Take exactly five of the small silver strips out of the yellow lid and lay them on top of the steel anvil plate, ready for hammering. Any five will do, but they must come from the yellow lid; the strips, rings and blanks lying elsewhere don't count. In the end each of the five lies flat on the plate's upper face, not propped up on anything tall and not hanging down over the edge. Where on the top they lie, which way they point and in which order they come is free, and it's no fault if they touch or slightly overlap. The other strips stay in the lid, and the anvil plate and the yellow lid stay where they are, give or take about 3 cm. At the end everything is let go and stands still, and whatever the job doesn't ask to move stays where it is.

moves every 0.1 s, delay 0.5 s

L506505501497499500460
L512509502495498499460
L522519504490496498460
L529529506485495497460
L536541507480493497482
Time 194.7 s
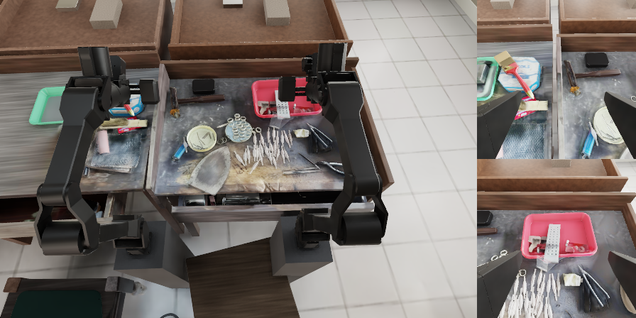C561 R551642389498565576600500503087 L428641386500566576600500499086

L538547507477492496494
L539555506475492496506
L537557506475491496500
L535559506476491496500
L532558505476492495500
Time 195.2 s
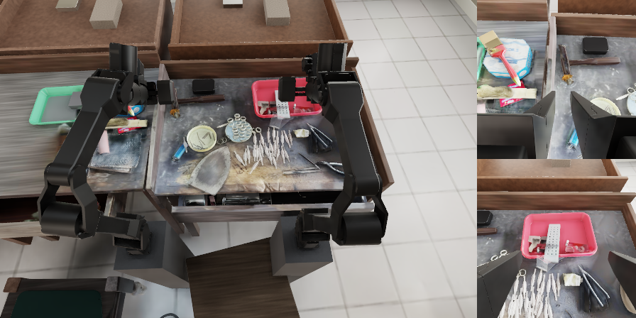C561 R551642389498565576600500503087 L440653389498580560600498506002

L525551504479493496500
L519545503482494497500
L513532502488496497500
L508522501492497498500
L504509501496499499500
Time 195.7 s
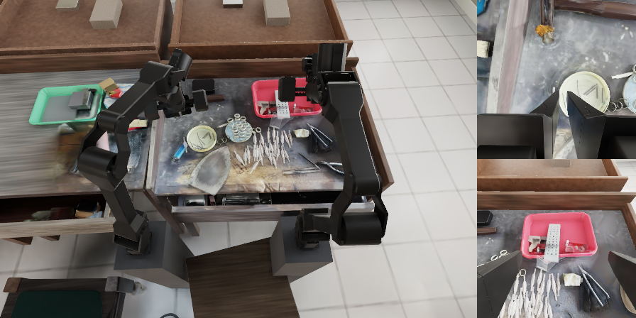C561 R551642389498565576600500503087 L457682392497598521597498523007

L500503501
hold
hold
hold
hold
